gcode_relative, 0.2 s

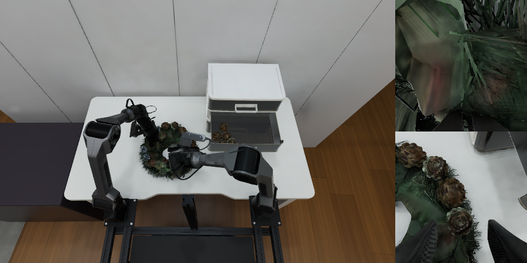R 235 -8 135, 56 -19 -81, -25 -97 6, 47. L 318 153 51, -22 -33 -92, 96 10 -27, 1. Camera -184 -22 1040, 49 -2 -87, -2 -100 1

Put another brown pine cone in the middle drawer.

T1 G91 G1 X-3.6 Y1.5 Z-4.7 A-0.2 B0.2 C0.0 S47.6
T2 G91 G1 X0.0 Y0.0 Z0.0 A0.0 B0.1 C-0.1 S3.0
